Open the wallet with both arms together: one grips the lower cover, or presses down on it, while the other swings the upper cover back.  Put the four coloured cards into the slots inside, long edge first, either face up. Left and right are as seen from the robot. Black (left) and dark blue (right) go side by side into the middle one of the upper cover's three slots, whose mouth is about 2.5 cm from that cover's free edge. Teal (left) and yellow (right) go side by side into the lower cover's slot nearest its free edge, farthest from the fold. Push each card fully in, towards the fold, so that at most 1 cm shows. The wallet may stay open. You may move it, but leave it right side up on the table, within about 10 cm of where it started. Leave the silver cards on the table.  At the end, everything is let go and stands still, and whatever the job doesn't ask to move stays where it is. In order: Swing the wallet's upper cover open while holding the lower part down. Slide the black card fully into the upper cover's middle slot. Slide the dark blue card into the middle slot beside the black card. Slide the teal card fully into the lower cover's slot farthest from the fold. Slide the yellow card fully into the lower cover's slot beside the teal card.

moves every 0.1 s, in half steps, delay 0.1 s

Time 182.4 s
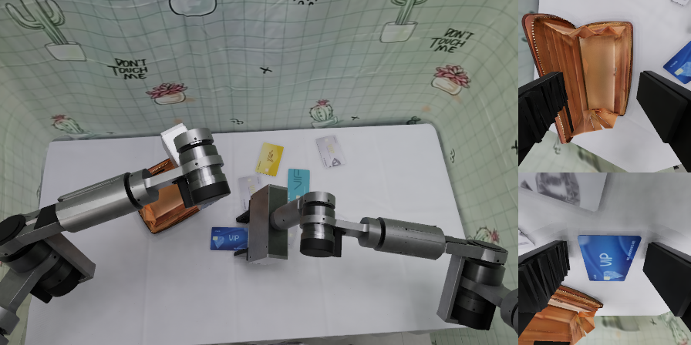C567 R488705296455589502496500400069e589649273 L461680321481596519551527418067e414625277

hold
R500506500
R500512500500498500500
R500508500
hold
R500500500500500500495
R500500500500500500495
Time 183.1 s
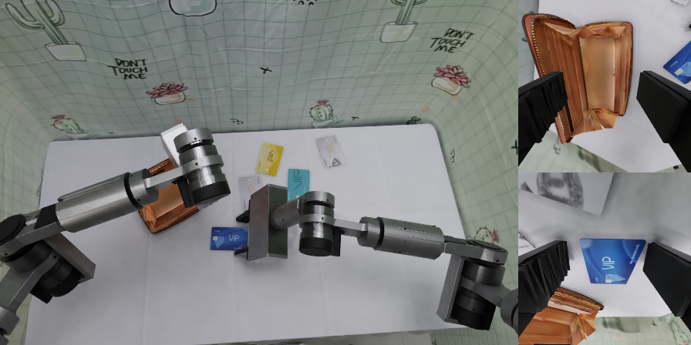C567 R488707297455589502497500400066e589649273 L461680321481596519551527418067e414625277

R500500500500500500491
R500500500500500502491
R500500500500500500491
R500500500500500500491
R500500500500500500491
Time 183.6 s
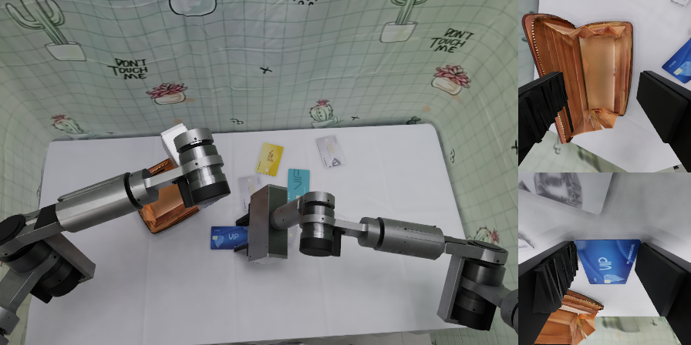C567 R488707297454589502497500400053e589649273 L461680321481596519551527418067e414625277

R502500500500500500495
R498500500502500500495
R500490500500500500495
R500476500500500500505
R500472500
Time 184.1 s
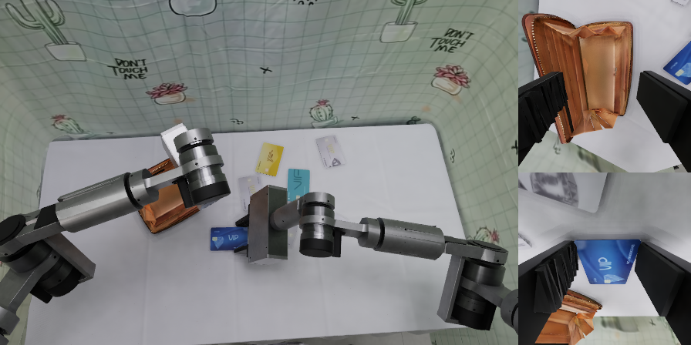C567 R487705295455589501497500400053e589648274 L461680321481596519551527418067e414625277

R500470500
R498472500
R498472502
R500472502
R500478500
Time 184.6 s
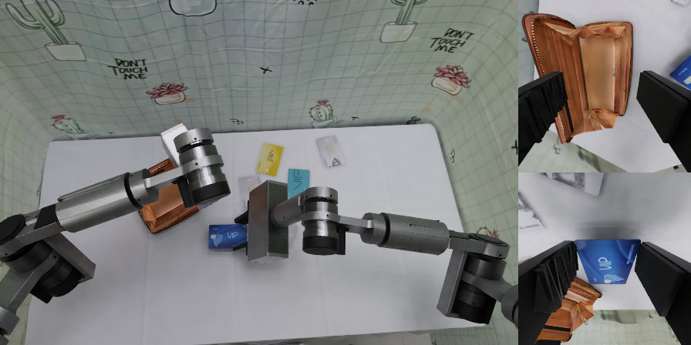C567 R487697296455589502497501400053e588646276 L461680321481596519551527418067e414625277

R500490500
hold
hold
hold
R510496506498500498500e502494504
R535488524492504492500e505480516
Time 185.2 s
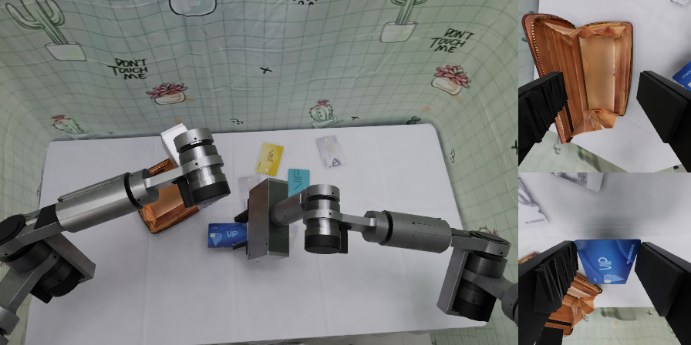C567 R488696296455589501497500400053e589643278 L461680321481596519551527418067e414625277

R564472541485508483500e508464530
R584450546479510481500e512448539
R588426540477510483500e516440541
R585410528475506487500e516438539
R571406518476502491500e514442533
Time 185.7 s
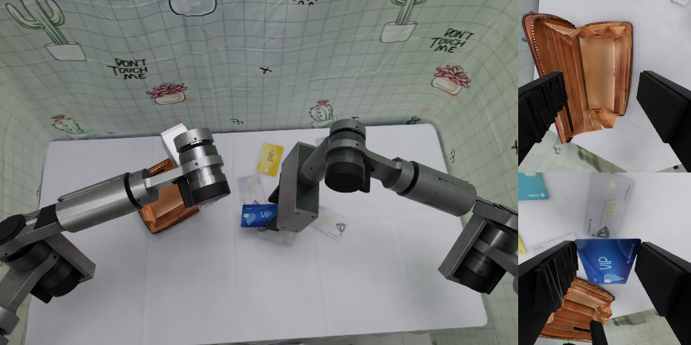C567 R511681305470594484488480403053e592633285 L461680321481596519551527418067e414625277

R554418511482500495500e511452525
R530446505490498500500e507470514
R510478502e504488506
hold
hold
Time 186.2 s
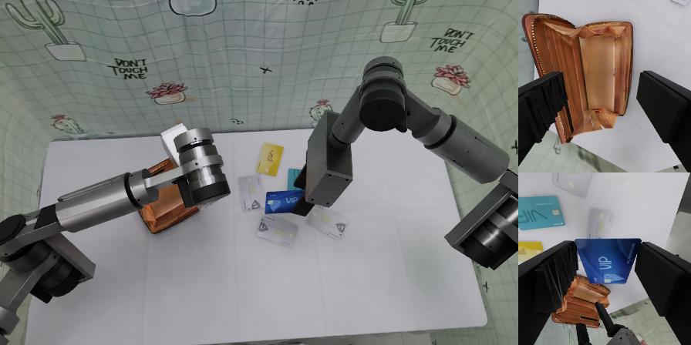C567 R518669307472593476488472405053e594625289 L461680321481596519551527418067e415625277

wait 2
L512498495508504504500e510502497
L547490482525518513500e535508490
L590482460543532516500e559514479
L617476438550540510500e570518471
L614474428544540504500e564514471
